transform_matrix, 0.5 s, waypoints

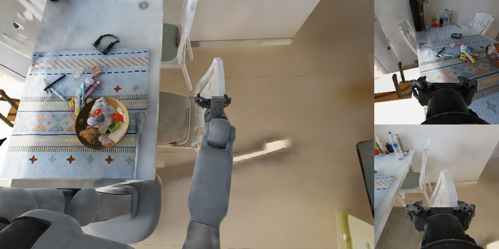R 479 -632 145, 76 -1 -65, -4 -100 -3, 102. L 300 340 133, 78 -22 -59, -28 -96 -1, 102. Camera 151 -565 860, 25 5 -97, 1 -100 -5
right matrix: 0.644 -0.042 0.764 0.479 -0.051 -0.999 -0.012 -0.632 0.763 -0.031 -0.645 0.145; gripper: 0.102
left matrix: 0.564 -0.279 0.777 0.300 -0.173 -0.960 -0.220 0.340 0.807 -0.010 -0.590 0.133; gripper: 0.102

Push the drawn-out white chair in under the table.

right matrix: 0.639 -0.013 0.769 0.483 -0.041 -0.999 0.016 -0.615 0.768 -0.042 -0.639 0.149
